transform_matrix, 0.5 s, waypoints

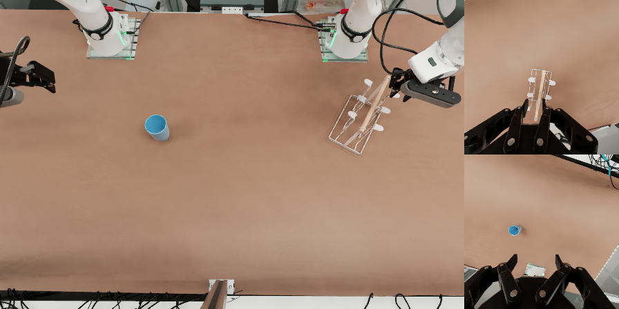R 516 -443 452, -14 -2 -99, 25 -97 -2, 88. L 434 513 322, -7 -1 -100, -37 -93 3, 36. Camera 867 28 1039, -33 0 -95, -1 100 0
right matrix: 0.958 0.247 -0.144 0.516 0.247 -0.969 -0.017 -0.443 -0.144 -0.019 -0.989 0.452; gripper: 0.088
left matrix: 0.925 -0.374 -0.069 0.434 -0.376 -0.927 -0.006 0.513 -0.061 0.032 -0.998 0.322; gripper: 0.036

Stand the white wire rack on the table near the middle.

left matrix: 0.856 -0.516 -0.001 0.377 -0.516 -0.856 0.004 0.523 -0.003 -0.003 -1.000 0.230
